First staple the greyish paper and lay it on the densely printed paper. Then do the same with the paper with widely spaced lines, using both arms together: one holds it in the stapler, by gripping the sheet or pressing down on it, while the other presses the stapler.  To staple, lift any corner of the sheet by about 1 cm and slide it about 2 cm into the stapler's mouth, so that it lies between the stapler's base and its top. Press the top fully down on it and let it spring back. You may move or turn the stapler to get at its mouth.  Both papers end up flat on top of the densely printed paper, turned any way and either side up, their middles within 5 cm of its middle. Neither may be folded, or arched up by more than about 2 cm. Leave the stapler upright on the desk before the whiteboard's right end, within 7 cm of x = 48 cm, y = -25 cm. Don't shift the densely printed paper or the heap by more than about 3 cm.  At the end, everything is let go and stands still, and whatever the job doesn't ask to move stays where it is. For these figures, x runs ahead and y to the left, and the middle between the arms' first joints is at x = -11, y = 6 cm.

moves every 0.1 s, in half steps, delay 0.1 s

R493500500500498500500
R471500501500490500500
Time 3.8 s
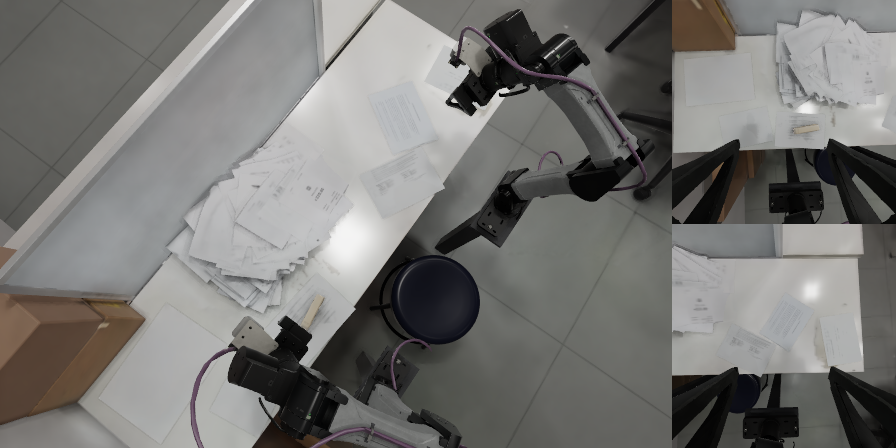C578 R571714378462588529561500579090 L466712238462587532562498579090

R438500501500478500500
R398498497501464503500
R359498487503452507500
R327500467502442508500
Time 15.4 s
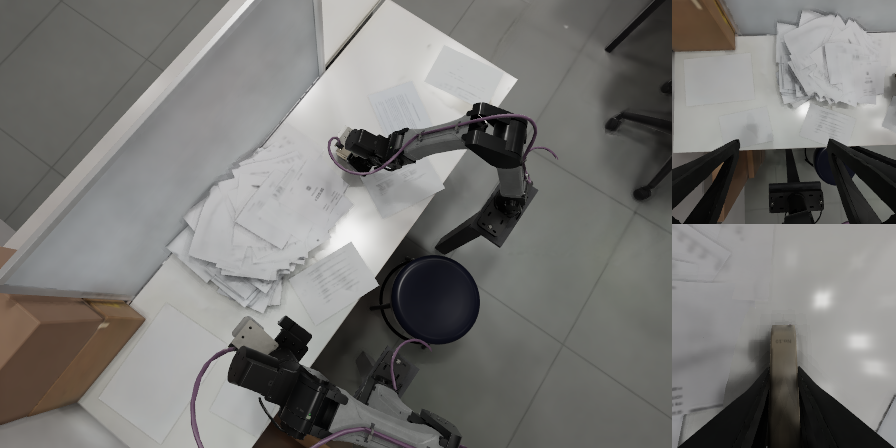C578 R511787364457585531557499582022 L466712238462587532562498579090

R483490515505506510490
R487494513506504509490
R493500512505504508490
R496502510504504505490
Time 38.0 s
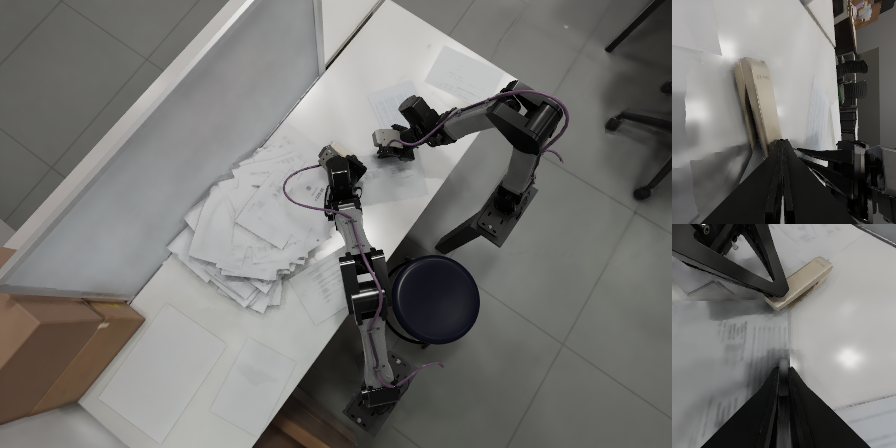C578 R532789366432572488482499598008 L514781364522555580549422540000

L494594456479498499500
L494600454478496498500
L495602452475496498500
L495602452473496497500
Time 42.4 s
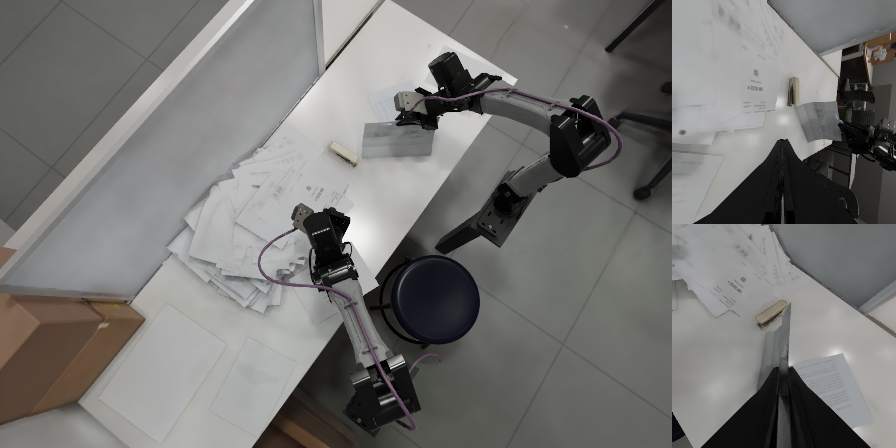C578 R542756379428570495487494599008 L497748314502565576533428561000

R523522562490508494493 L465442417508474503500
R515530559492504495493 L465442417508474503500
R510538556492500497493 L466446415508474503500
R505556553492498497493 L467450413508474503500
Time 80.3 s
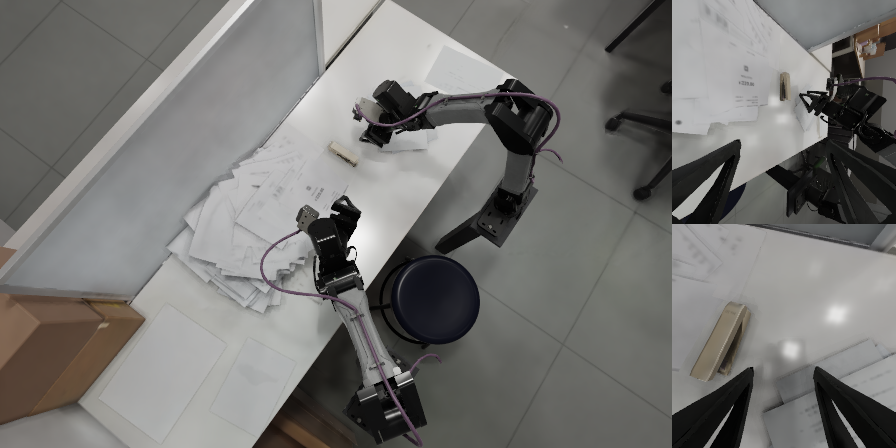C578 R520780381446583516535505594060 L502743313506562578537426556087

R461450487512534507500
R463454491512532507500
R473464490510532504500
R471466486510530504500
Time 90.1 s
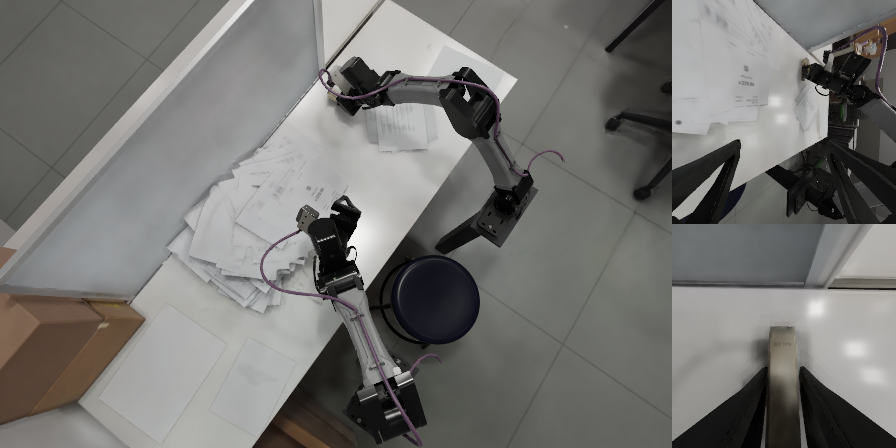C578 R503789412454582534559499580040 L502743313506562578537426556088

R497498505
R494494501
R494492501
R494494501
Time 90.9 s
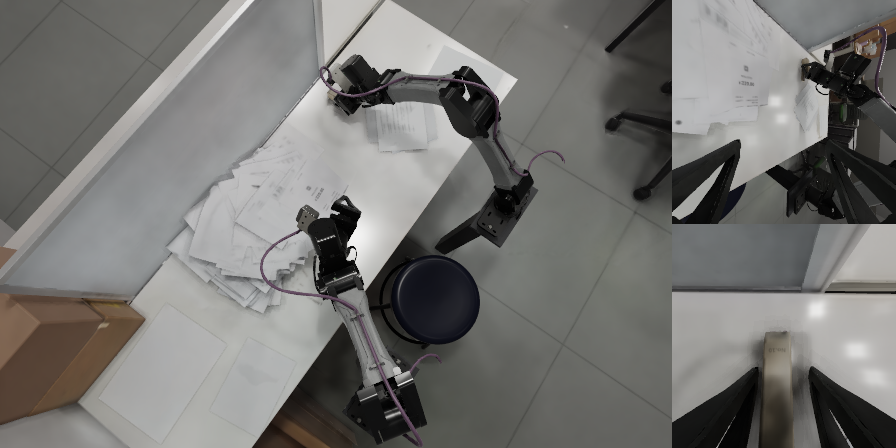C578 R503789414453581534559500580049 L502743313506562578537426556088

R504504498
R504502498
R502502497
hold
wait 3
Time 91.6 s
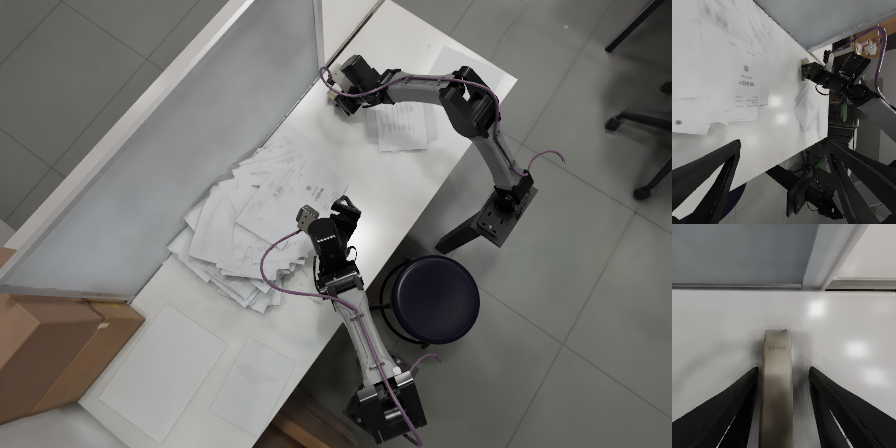C578 R503789413454582534559500580049 L502743313506562578537426556088

R503490499
R503478499
R507446497500500500506
R508414495502500501506
R515380488505500503514
R518350486507500507511
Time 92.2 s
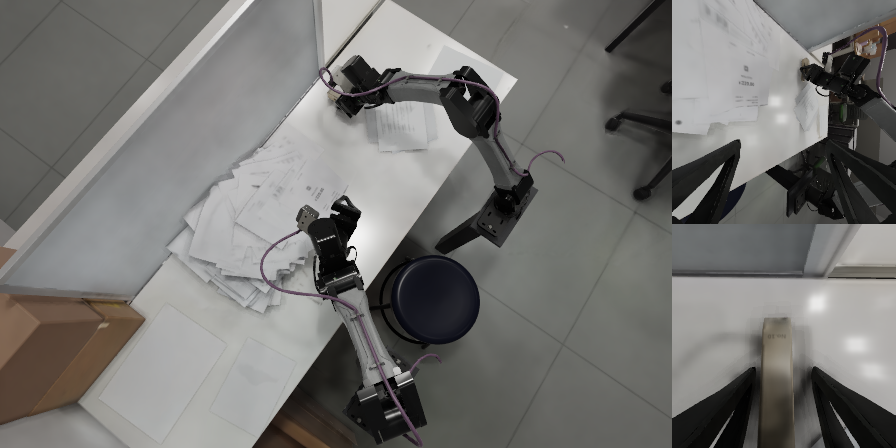C578 R506789412457585531559500580057 L502743313506562578537426556088

R529340480508500510518
R544358471506502506512
R554394463502502501516
R554418463499500497510
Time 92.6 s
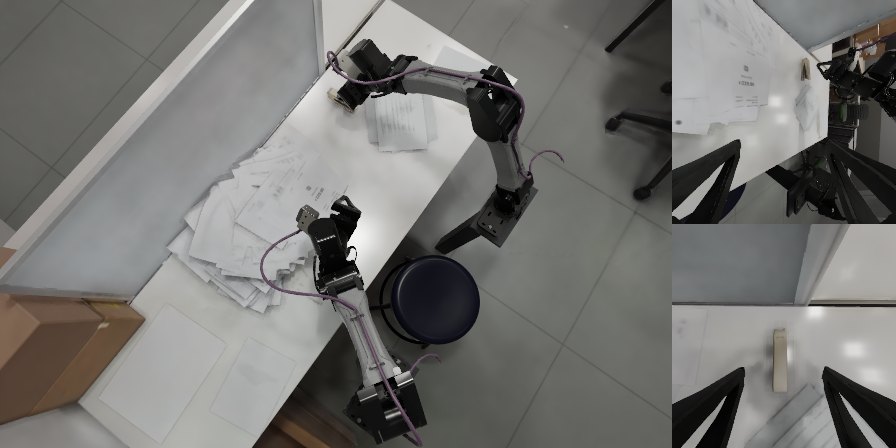C578 R508767410453581534559500580079 L502743313506562578537426556088

R544440471499502497508
R534452479
R524464484
R518474490
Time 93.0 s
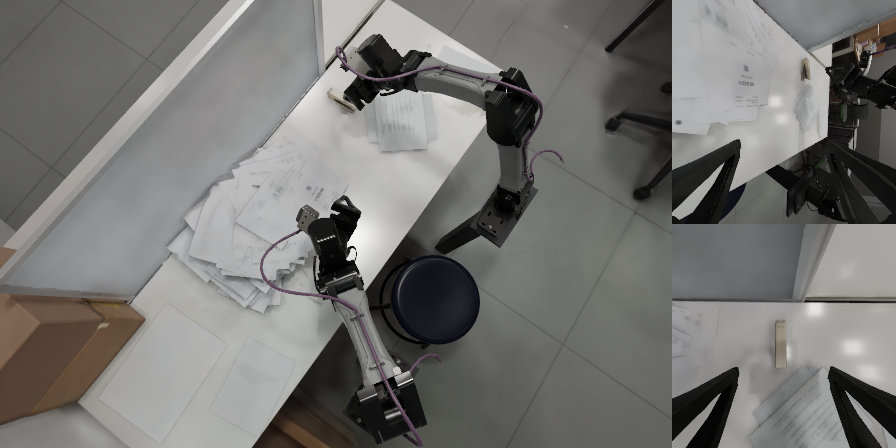C578 R513760406454582534559500580089 L502743313506562578537426556088

R514476492
R512476496
R510472495
R509472496
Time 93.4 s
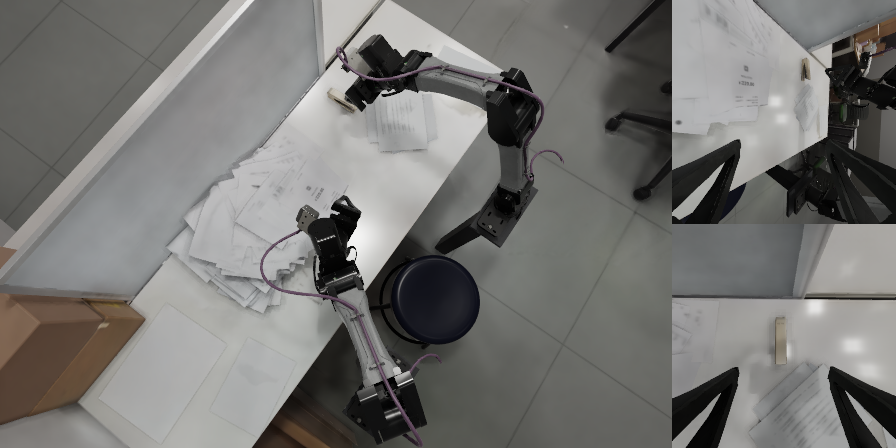C578 R514760405455583533559500580089 L502743313506562578537426556088

R507472497
R503480499
R502494501
R502504501
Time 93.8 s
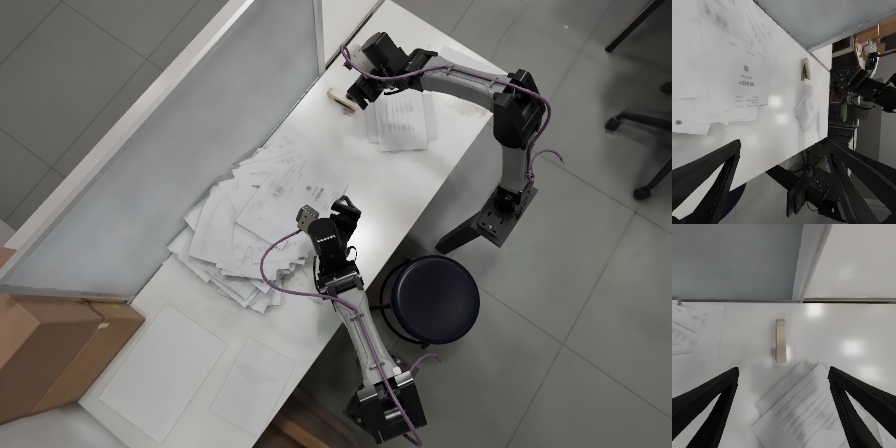C578 R515756405453582534559500580089 L502743313506562578537426556088

R502508501
R502506501
R502506501
R499504502
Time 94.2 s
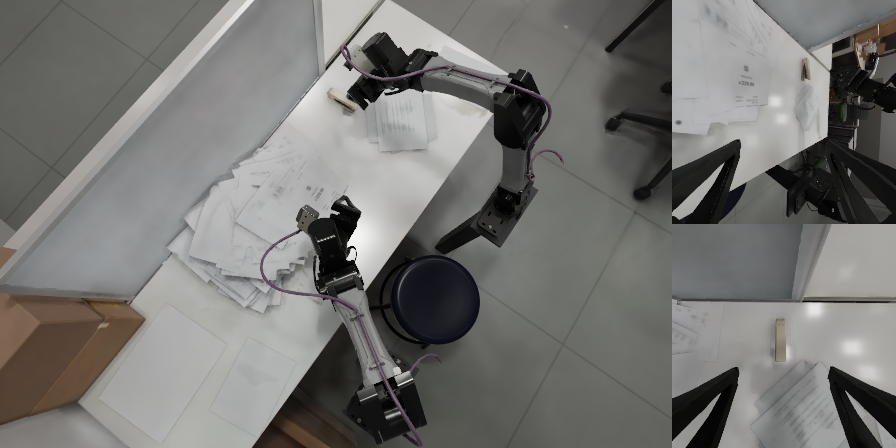C578 R515756405454582534559500580089 L502743313506562578537426556088

hold
hold
hold
hold
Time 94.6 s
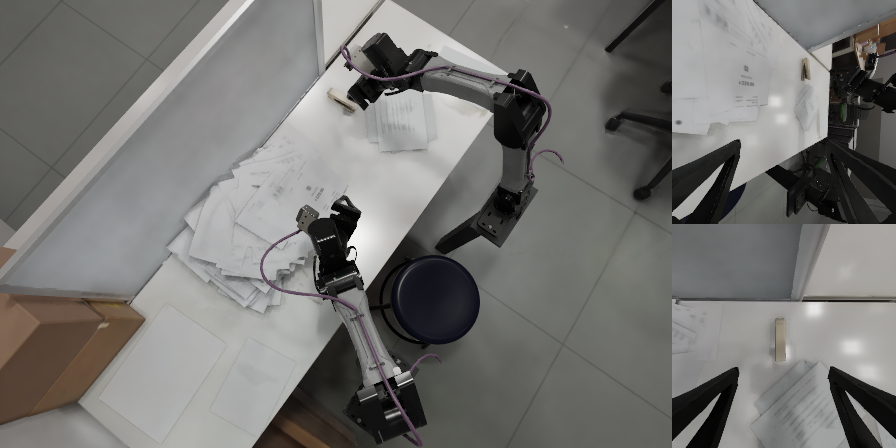C578 R515756405454582534560500580089 L502743313506562578537426556088

hold
hold
hold
hold
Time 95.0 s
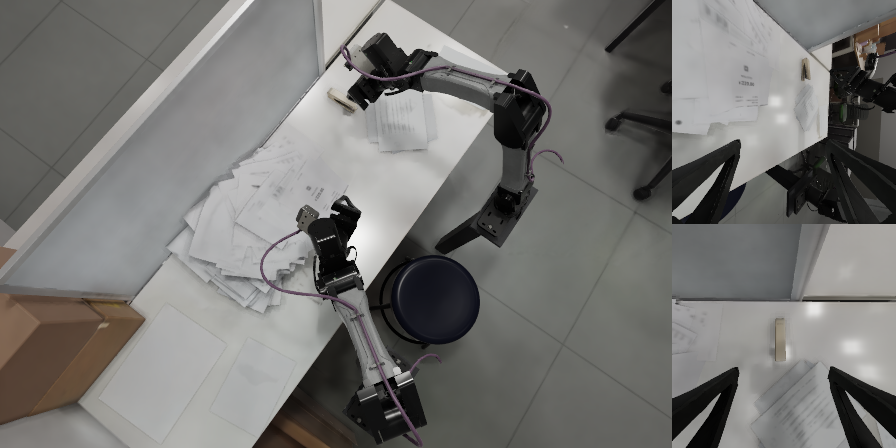C578 R515756405454582534560500580089 L502743313506562578537426556088

hold
hold
hold
hold
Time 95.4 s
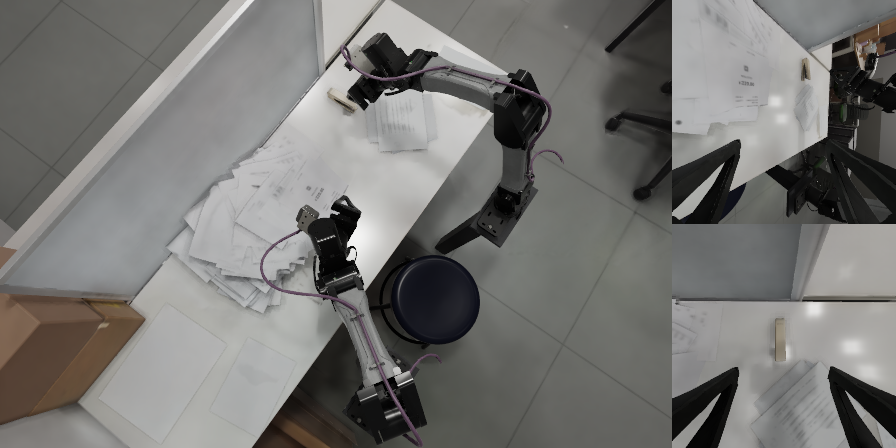C578 R515756405454582534560500580089 L502743313506562578537426556088

done
